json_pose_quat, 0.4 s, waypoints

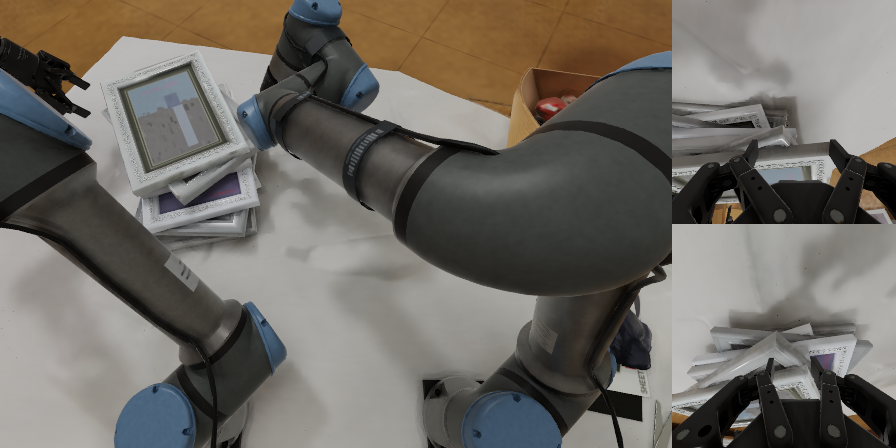R 571 176 167, -7 46 -89, -99 -14 0, 50. L 667 610 162, 16 -43 -89, 95 32 1, 88. Camera 79 -5 754, 42 1 -91, 2 -100 0
{"right": {"position": [0.571, 0.176, 0.167], "rotation": [0.156, -0.733, 0.637, 0.181], "gripper": 0.050}, "left": {"position": [0.667, 0.610, 0.162], "rotation": [0.195, 0.566, 0.790, -0.135], "gripper": 0.088}}

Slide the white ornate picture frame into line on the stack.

{"right": {"position": [0.559, 0.179, 0.167], "rotation": [0.155, -0.730, 0.643, 0.175]}, "left": {"position": [0.688, 0.613, 0.157], "rotation": [0.189, 0.579, 0.781, -0.137], "gripper": 0.087}}
